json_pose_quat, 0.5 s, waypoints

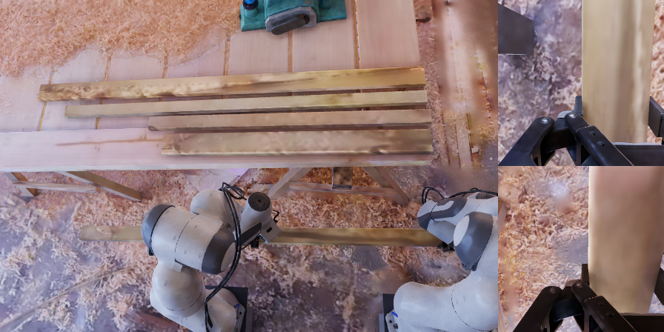R 276 -440 433, -12 13 -98, -99 -1 12, 61. L 270 220 427, -13 17 -98, 99 1 -13, 61. Camera -5 -9 1986, 33 16 -93, 5 -99 -15
{"right": {"position": [0.276, -0.440, 0.433], "rotation": [0.001, -0.705, 0.704, 0.088], "gripper": 0.061}, "left": {"position": [0.270, 0.220, 0.427], "rotation": [0.109, -0.703, -0.702, -0.015], "gripper": 0.061}}

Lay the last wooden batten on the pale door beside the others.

{"right": {"position": [0.263, -0.402, 0.675], "rotation": [0.000, -0.708, 0.702, 0.070], "gripper": 0.020}, "left": {"position": [0.256, 0.257, 0.668], "rotation": [0.095, -0.704, -0.704, -0.024], "gripper": 0.020}}
